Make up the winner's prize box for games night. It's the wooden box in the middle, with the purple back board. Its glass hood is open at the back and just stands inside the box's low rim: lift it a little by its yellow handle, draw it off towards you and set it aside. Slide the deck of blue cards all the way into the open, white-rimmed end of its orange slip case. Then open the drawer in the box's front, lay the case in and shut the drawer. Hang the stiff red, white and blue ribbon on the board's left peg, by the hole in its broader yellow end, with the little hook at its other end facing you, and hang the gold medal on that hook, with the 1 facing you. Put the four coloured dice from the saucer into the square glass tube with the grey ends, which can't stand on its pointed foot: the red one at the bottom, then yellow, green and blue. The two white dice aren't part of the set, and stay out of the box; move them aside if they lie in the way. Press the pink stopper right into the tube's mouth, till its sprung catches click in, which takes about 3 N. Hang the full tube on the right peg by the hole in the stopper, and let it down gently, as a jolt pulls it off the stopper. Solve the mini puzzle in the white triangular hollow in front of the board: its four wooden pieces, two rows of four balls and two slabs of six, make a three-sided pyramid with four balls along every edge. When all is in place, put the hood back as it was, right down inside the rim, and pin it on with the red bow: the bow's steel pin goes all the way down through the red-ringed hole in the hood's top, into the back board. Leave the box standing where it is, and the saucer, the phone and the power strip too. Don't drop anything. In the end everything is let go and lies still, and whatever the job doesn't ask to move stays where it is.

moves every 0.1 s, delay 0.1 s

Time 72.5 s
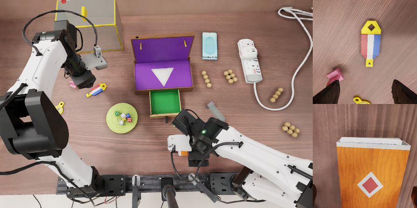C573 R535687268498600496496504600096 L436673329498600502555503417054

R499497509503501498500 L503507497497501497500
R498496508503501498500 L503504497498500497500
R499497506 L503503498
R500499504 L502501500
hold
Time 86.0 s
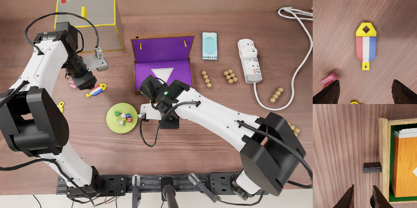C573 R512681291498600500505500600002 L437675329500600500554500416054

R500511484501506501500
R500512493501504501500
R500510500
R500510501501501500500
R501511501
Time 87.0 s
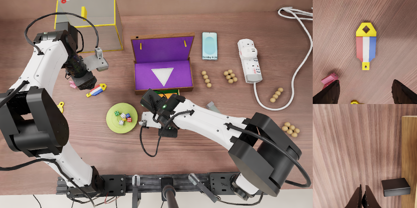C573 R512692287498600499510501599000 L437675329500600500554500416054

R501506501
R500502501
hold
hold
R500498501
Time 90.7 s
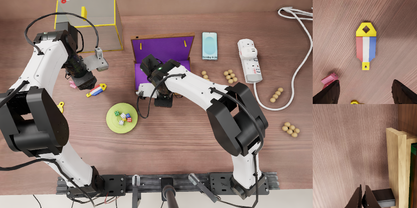C573 R509693315498600500510500599000 L437675329500600500554500416054

R503503507
R502501507
R501499505
R500499503
R500499502
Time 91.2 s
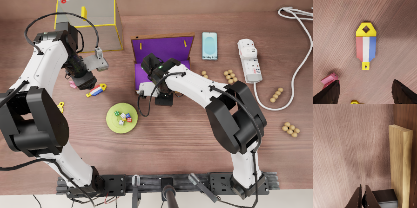C573 R510693316498600500509500600000 L437675329500600500554500416054

R500499502
R500499502
R500499502
hold
hold
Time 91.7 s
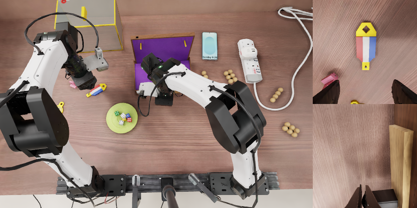C573 R510693316499600500509501600000 L437675329500600500554500416054

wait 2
R499492494500499500500 L500508497499500500500
R498484486501498501500 L501516493498500500500
R498474478 L501524492
R500464468 L500527496
R513455468500506502514 L499527499
R525454471499514502509 L499529500499500500500
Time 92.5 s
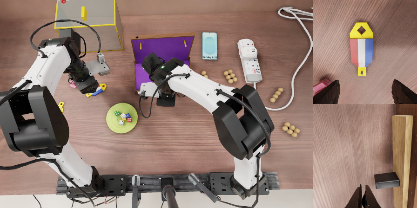C573 R512687313499600501509499600002 L437681327500600499554499416054

R547463477499526502518 L499525501
R563472481499534502511 L499518503500500500500
R575485483498540502521 L499511502
R576494484499540502515 L499508500
R575497485498540502515 L499507499
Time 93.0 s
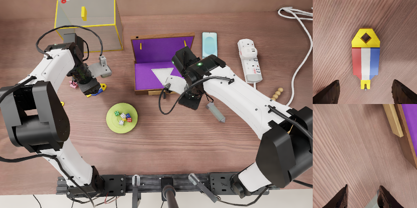C573 R539674308500600502550498587035 L437687328500600500554500416054

R574496486497540501509 L499506500
R553496488497530501505 L499506500
R533499487497520501500 L500506500
R511501486497510502500 L500505499
R500501485497505502500 L500503498
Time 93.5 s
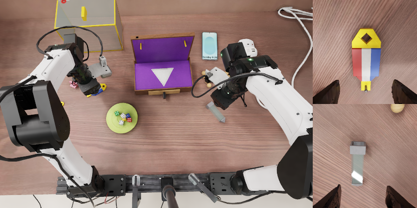C573 R562673308501600501579498561043 L437688328500600500554500416054

R496501486498502503500
R495501487498501503500
R495500487498501503500
R495500487498501503500
R495500490
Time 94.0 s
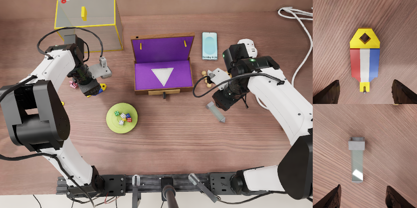C573 R563673306502600500580499560043 L437688328500600499554499416054

R495500494
R496501496
R497500498
R498500499
hold
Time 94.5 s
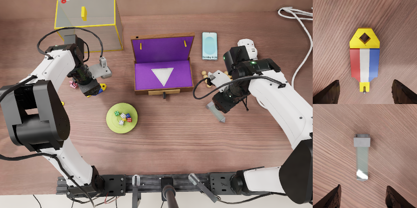C573 R562673304499600499581501559043 L437688328500600499554499416054

hold
hold
L500504501
L499507501
L499511500500500501500
L499512499
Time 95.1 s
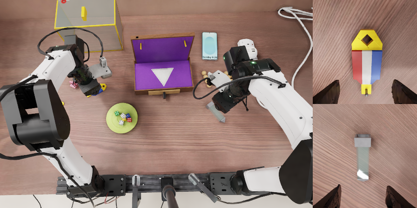C573 R562673304499600499581501559043 L437690329500600501555500416054

L500511498
L500509499
L500508499
L500508500500500500500
L500509499
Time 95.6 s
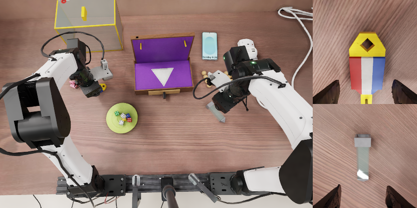C573 R562673304499600499581501559043 L437694329500600501554501416054

L500507499
L500504499
hold
hold
hold
L500500500500500500471
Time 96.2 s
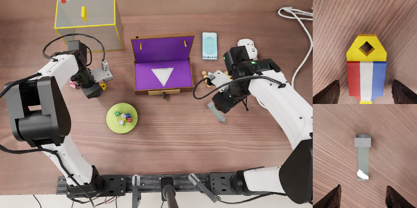C573 R562673304499600499581501559043 L437696328500600500554500416054

L500500500500500500471
L500500500501500500487
L500500500500500500493
L500500499500500500493
L500500500500500500493
L503484507504501501490
L507468515508502501490
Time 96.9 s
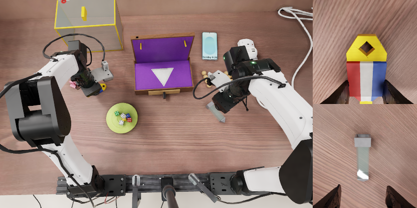C573 R562673304499600499581501559043 L437696328500600500554500416033

L511453514510501499490
L513438514513499497490
L530430515524491491490
L546430513533484484490
L557440505536480478490
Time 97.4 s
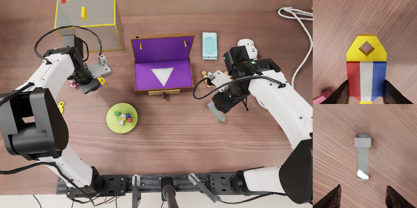C573 R562673304499600499581501559043 L441680331503598521560515422033

L558453500533479475490
L557464499532477473490
L555469498532475472490
L552472496530475471490
L545474496527474472490
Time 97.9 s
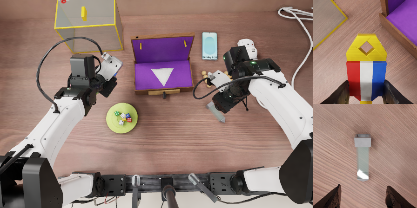C573 R562673304499600499581501559043 L464665334518567571583528452033

L538485498524473475490
L534494499522472477490
L537483504524470476490
L541472508527469475490
L531469513523472480490
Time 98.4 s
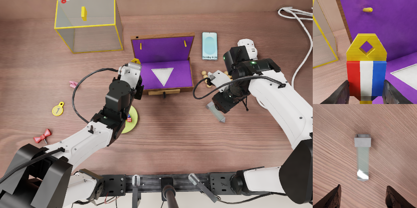C573 R562673304499600499581501559043 L485658335516531594597512480033

L516476516516475486490
L495488522509480492490
L486499524505486496490
L488501517502491498490
L494494512502495499490
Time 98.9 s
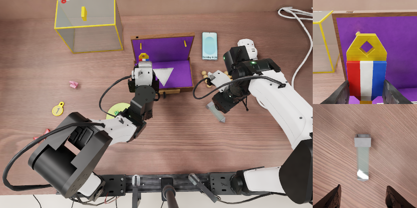C573 R562673304499600499581501559043 L490660340496518598600503504033

L501485508504497497490
L502484508504498497490
L502485507504498498490
L502485507504499498490
L501489505503499498490
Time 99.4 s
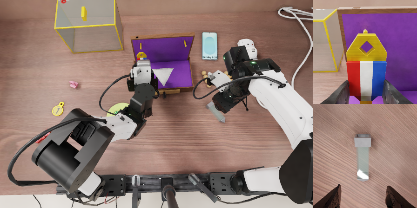C573 R562673304499600499581501559043 L490658342494516599600502505033

L501493503
L501494502
L500496501
L500498500
L500498500
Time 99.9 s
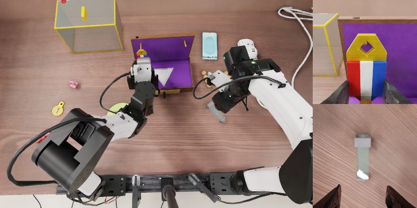C573 R562673304499600499581501559043 L490656343494514599600501506033

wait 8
L500500502
L499501505
L499502507
L501504506
L503507504
L503509504498502502490
L503510503497502502490
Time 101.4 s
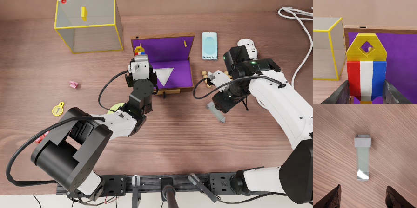C573 R562673304499600499581501559043 L488654344492512599600499508033

L504511502497502502490
L505512501497502502490
L504512501497502502490
L505512501497502502490
L504510500498502502490
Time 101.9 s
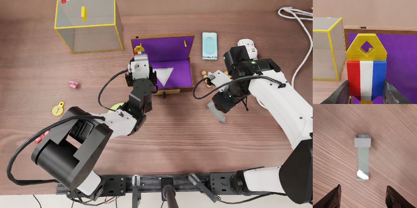C573 R562673304499600499581501559043 L488655345492513599600499508033

L503506500
L502503500
hold
hold
hold
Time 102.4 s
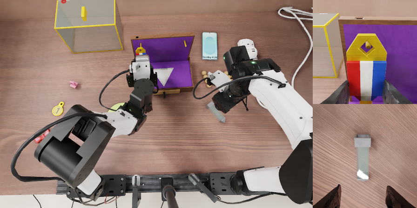C573 R562673304499600499581501559043 L489657345493514599600500507033

hold
hold
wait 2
L505501498
L509501497500501500490
L507501498
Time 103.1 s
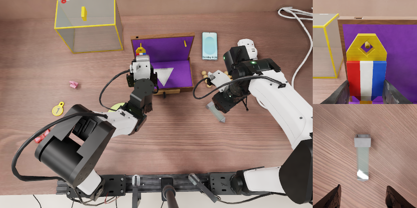C573 R562673304499600499581501559043 L489657345494514599600501506033

L504499500
L499499503
L497500505500499499490
L495500506
L496500507
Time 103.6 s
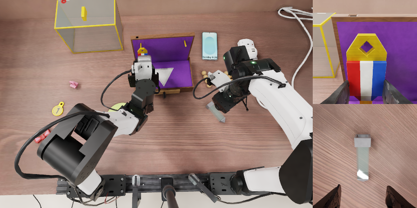C573 R562673304499600499581501559043 L490658345495514599600501505033

L496502508
L498502506
L498501503
L498500502
L498499501
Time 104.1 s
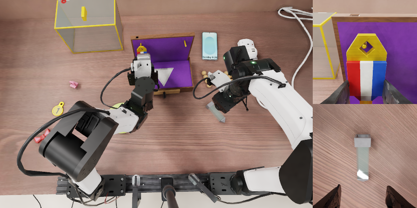C573 R562673304499600499581501559043 L490658347494514599600501506033

L499500501
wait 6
L499501504
L499502507
L499504508
L500505508
L500504506
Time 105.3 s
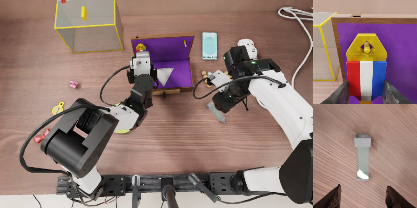C573 R562673304499600499581501559043 L489659350493515599600501507033

L501502506
L501501507
L500501506
L500501503
hold
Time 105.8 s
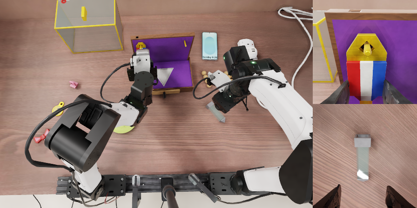C573 R562673304499600499581501559043 L489660352493515599600500507033

hold
hold
L501499500500500500523
L501500500500500500523
L501500500500500500514
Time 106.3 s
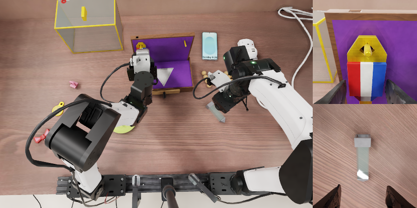C573 R562673304499600499581501559043 L489660353494514599600500506055

hold
hold
hold
L503496491
L504492484501501500500
L502491483
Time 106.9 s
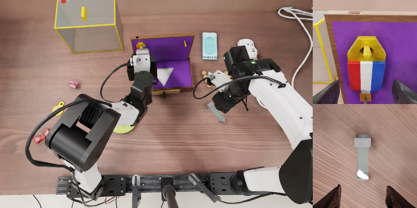C573 R562673304499600499581501559043 L489660352494515599600500506055

L501491479
L499490479
L498491479
L497492481
L496492484
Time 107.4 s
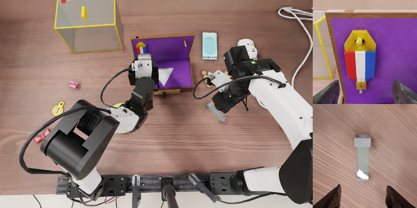C573 R562673304499600499581501559043 L491659346496515599600501504055

L496494485
L496496486
L496498485500498499500
L496499486
L496497488
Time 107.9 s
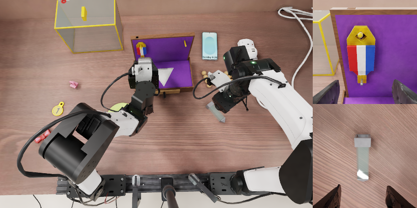C573 R562673304499600499581501559043 L491659344495515599600501504055

L496496491
L496495492
L496495492
L496495492
L497495494
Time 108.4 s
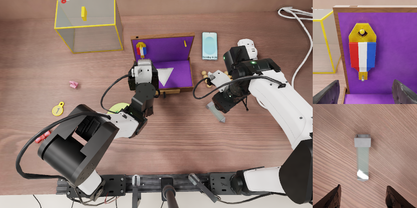C573 R562673304499600499581501559043 L490659342495515599600500505055

L498498497
hold
hold
hold
hold
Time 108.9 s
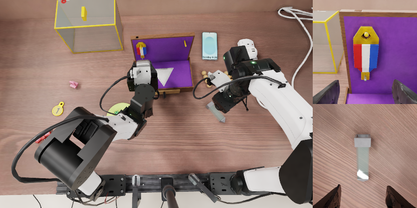C573 R562673304499600499581501559043 L489658341494514599600500506055

hold
L501500496
L501499493
L502498475499500501500
L502497460
L494497454497499502500
L484498458494499502500
